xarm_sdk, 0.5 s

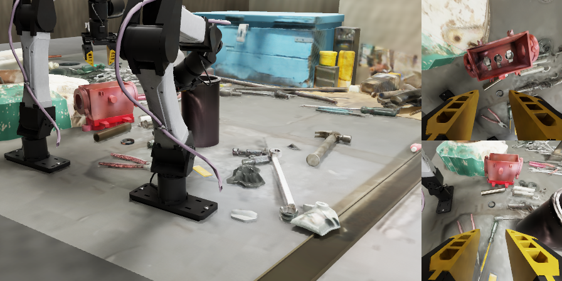R 223 -50 196, 18 79 -59, 98 -21 2, 39. L 315 286 234, 12 17 -98, 82 -57 0, 47. Camera -676 -740 438, 81 49 -32, 52 -85 1
right.set_servo_cartesian([222.8, -50.0, 195.9, 178.2, -54.0, 79.5])
right.set_gripper_position(351)
left.set_servo_cartesian([315.2, 285.8, 233.9, 179.7, -12.1, 55.4])
left.set_gripper_position(424)

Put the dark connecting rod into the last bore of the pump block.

right.set_servo_cartesian([222.9, -50.0, 195.8, 178.2, -53.9, 79.4])
right.set_gripper_position(354)
left.set_servo_cartesian([314.5, 288.7, 234.9, 180.6, -13.0, 55.3])
left.set_gripper_position(429)
